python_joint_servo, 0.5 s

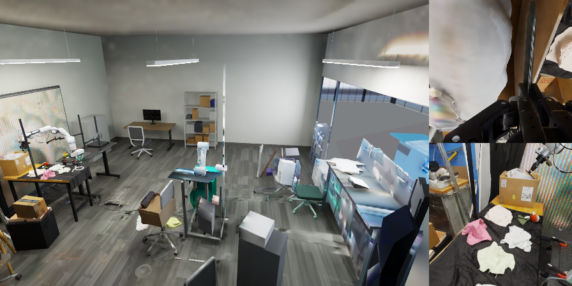R joints -52 32 3 -79 33 120 -86, 575 -515 362, 51 16 -85, -34 94 -3, 10. Camera 3613 3814 1968, -91 -23 -34, -24 97 0
arm.servo_j([-0.912, 0.550, 0.052, -1.371, 0.579, 2.087, -1.493])
arm.gripper.move(0.010)

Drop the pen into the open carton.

arm.servo_j([-0.901, 0.585, 0.046, -1.363, 0.575, 2.102, -1.450])
arm.gripper.move(0.000)
